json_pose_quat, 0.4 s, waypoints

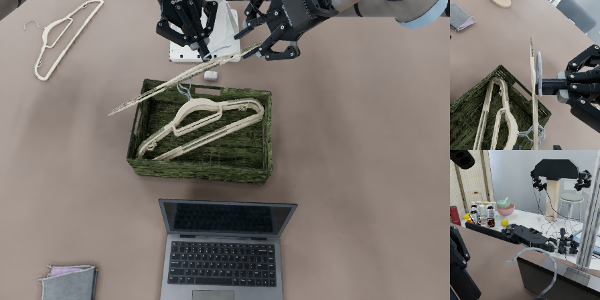R 460 -8 400, 77 43 -47, 49 -87 -1, 2. L 433 70 398, -8 -67 -74, -76 -43 48, 36. Camera 855 -11 824, -42 7 -91, 5 100 5
{"right": {"position": [0.460, -0.008, 0.400], "rotation": [0.132, -0.831, -0.214, -0.496], "gripper": 0.002}, "left": {"position": [0.433, 0.070, 0.398], "rotation": [0.342, 0.839, -0.407, 0.120], "gripper": 0.036}}

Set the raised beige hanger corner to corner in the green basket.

{"right": {"rotation": [0.132, -0.831, -0.213, -0.496], "gripper": 0.000}, "left": {"position": [0.426, 0.036, 0.361], "rotation": [0.343, 0.835, -0.415, 0.117]}}
